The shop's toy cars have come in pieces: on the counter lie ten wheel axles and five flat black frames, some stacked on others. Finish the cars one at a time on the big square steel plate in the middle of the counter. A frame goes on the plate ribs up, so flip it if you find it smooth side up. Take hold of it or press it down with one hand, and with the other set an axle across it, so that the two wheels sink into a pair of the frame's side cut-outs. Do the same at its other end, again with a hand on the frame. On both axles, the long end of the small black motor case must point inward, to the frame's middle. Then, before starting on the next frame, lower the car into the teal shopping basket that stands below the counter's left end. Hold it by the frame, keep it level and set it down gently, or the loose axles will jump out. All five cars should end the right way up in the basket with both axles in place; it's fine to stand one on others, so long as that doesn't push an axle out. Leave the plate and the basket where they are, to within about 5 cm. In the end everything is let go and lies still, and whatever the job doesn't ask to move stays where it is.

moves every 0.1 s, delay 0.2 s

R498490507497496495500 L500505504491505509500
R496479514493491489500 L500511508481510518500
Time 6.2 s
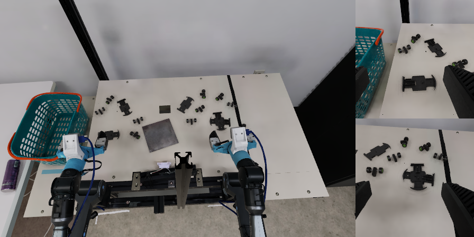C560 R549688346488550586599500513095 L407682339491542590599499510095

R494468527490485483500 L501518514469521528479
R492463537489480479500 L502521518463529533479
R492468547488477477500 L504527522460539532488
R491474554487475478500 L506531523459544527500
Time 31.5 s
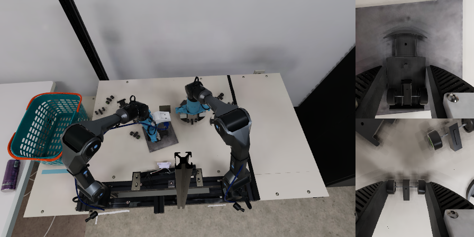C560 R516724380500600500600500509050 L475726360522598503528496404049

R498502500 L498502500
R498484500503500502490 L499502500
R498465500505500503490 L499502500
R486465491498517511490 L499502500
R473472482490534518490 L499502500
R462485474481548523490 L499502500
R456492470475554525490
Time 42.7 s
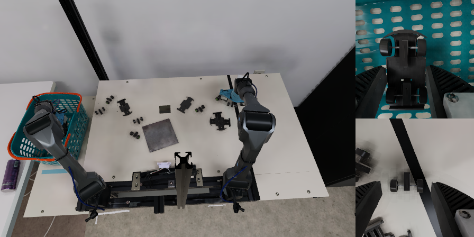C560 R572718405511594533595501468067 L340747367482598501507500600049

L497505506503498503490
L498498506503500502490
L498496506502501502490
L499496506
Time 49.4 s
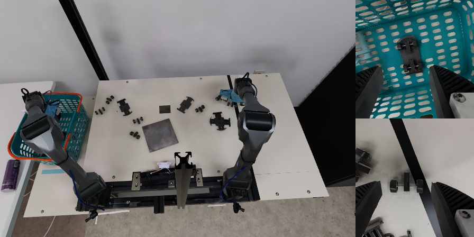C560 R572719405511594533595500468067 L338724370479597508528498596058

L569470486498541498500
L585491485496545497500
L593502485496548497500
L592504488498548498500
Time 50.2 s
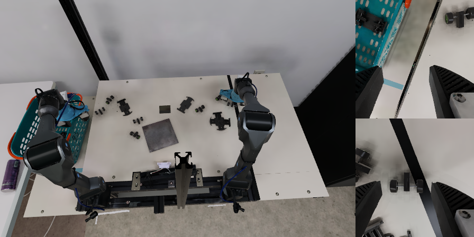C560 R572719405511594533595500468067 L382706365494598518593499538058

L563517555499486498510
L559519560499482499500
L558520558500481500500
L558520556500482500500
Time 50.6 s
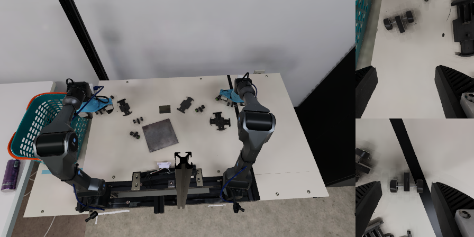C560 R572719405511594533595500468067 L405710380496598519593497536073

L542527538499486500500
L527535522498490500500
L510528507498494500500
L503516503499497500500
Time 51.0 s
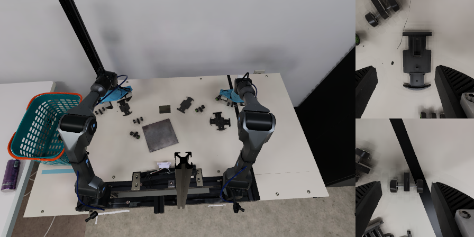C560 R572719405510594533595500468067 L422717398492598519586497551073

L500505502
L499503500
L499503499
L500503499
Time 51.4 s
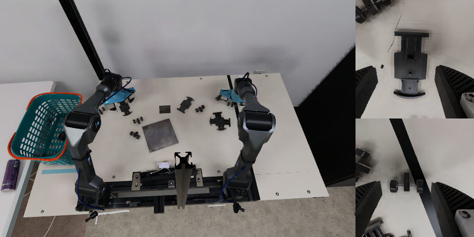C560 R572719405510594533595500468067 L423721400491598518584497554073

L499503499
L499503499
L499503499
L500503499
L499503499
L499503499
L500503499
L500503499
L499503499
L499503499
L500503499
L500503499
L499503499
L499503499
L499503499
L500503499
L500503499
L499503499
L499503499
L500506500
L501509500499501500500
L501510500
L501511499499503501500
L502512499499503501500
L502512498498503501500
L502512498498503500500
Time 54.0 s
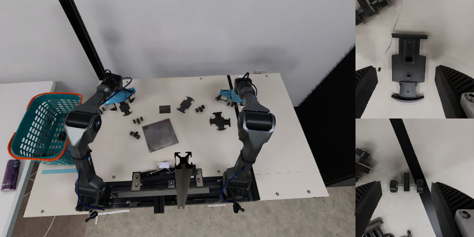C560 R572719405510594533595500468067 L423723401492598519584497554073

L502513497
L502512497
L501511497
L501510497
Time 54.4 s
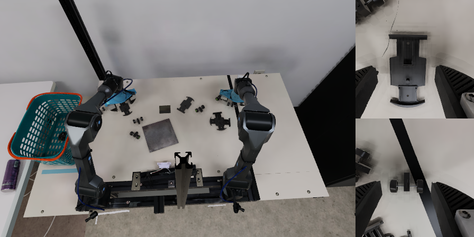C560 R572719405510594533595500468067 L423725401492598519585497552073

L501510497
L501511497
L501511496
L501511496
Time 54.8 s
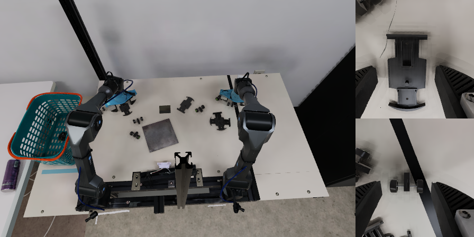C560 R572719405510594533595500468067 L423727401492598519585497552073

L501512496
L500500500500500500500
hold
L500500499
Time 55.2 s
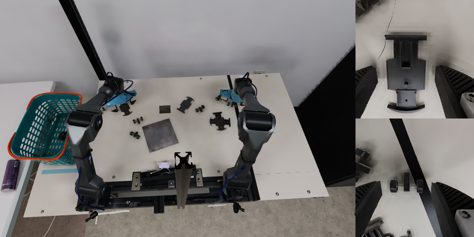C560 R572719405510594533595500468067 L423728401492598519585497552073

hold
R500509500 L500500499500500500463
R499517500 L500500499500500500463
R499520499 L500501499500500500475
R499520497 L500501499499500500488
R500513496 L501501499499500500488
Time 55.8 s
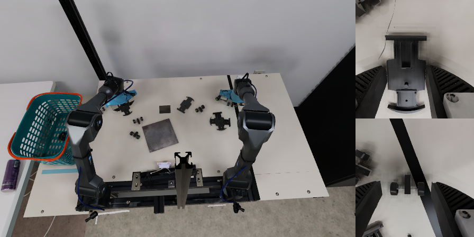C560 R572721406510594534595501469067 L423728402492598520586497552049

R500507497 L500501498499500500488
R501504497 L501484498
R501504497 L501466498
R500504497499499499474 L515465485499497499490
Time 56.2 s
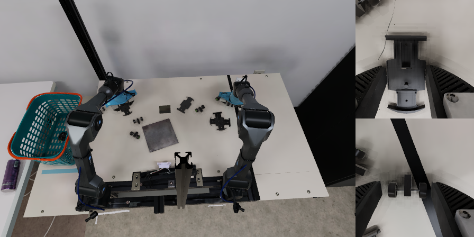C560 R571724406510594533595501469067 L423727402492598520586497552049

R500504496499499499474 L530471470500494499490
R501503496499499499484 L545485456499491498490
R501503496499500499491 L551497449498489498490
R500485496499500499491 L550502446498488499490
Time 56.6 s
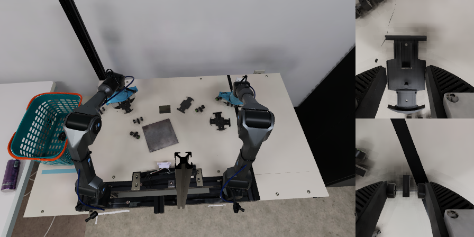C560 R571724406510594534595501469050 L429718398492598520583496555049

R500467496499500499491 L549502446499487499490
R478466488501493500490 L549501447499487499490
R455472482505486501490 L548500448499487499490
R435486474507480503490 L548500448499487499490
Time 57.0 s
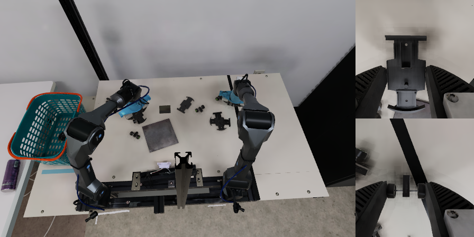C560 R572720405510594533595501469050 L446719382490598519576495565049

R426496468508478504490 L547501447499487500490
R427498465509477504490 L540504452498488500490
R430497463511477504490 L534506456498489501490
R433496460512477504490 L518513471497492502490
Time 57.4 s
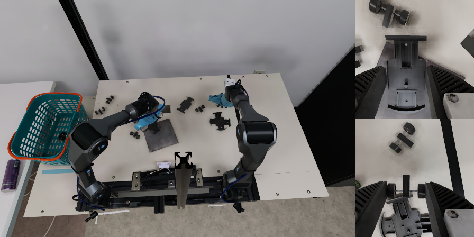C560 R553715396500591541599505489050 L465719368490598519567492574049

R434496458513476504490 L506519482496495504490
R436496454514475504490 L498520491496498505490
R438496452515475504490 L495518494496499504490
R440496450515474506490 L495512495497499503490
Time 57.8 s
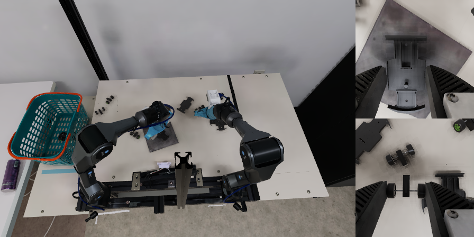C560 R531714382483585549598510516050 L473722360489598517562493579049

R441496449516473507490 L496508496
R440495450517471509490 L496505497
R439495451517471511490 L496504497
R435494456518471511490 L497504497
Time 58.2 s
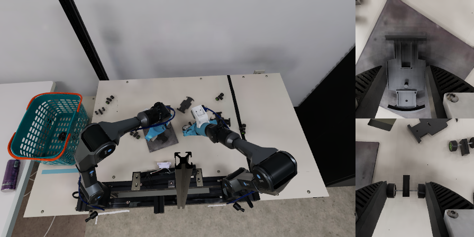C560 R511713364462575553588511547050 L472724359487598515561496579049

R433493460519472511490 L497504497
R441499483516480506490 L497504497
R453507504512490502490 L497504497
R471514513508497499490 L497504497
